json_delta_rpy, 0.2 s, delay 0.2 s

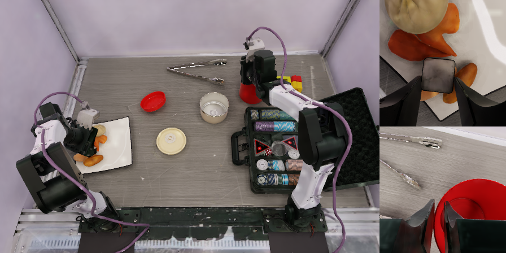R 525 -173 147, 88 21 -43, 24 -97 0, 11. L 249 416 57, 36 -16 -92, -41 -91 0, 41. Camera -178 8 943, 50 3 -86, 0 -100 -3

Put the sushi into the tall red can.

{"right": {"position": {"x": -0.9, "y": -1.0, "z": 5.7}, "rotation": {"roll": 0.0, "pitch": 0.5, "yaw": 0.0}, "grip": 0.00}, "left": {"position": {"x": -0.4, "y": 0.7, "z": 0.2}, "grip": 0.00}}
